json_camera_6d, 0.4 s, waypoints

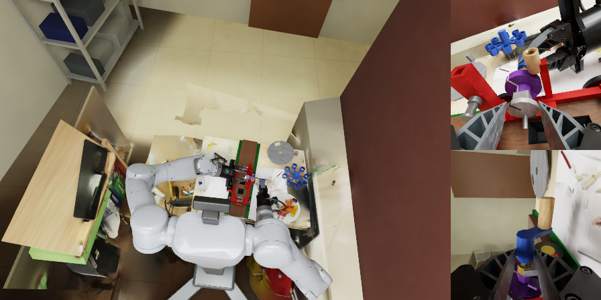R 186 165 1369, -3 -79 61, -3 61 79, 19. L 98 142 1377, 87 25 43, -18 96 -20, 37. Camera 1355, 2 -48 -88
{"right": {"position": [0.186, 0.165, 1.369], "rotation": [0.999, 0.000, 0.044, -0.035, 0.615, 0.788], "gripper": 0.019}, "left": {"position": [0.098, 0.142, 1.377], "rotation": [0.463, -0.098, -0.881, -0.179, 0.963, -0.201], "gripper": 0.037}}

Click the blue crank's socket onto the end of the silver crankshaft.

{"right": {"position": [0.187, 0.166, 1.368], "rotation": [0.999, -0.001, 0.052, -0.040, 0.616, 0.786], "gripper": 0.000}, "left": {"position": [0.100, 0.145, 1.375], "rotation": [0.457, -0.100, -0.884, -0.188, 0.960, -0.206], "gripper": 0.000}}
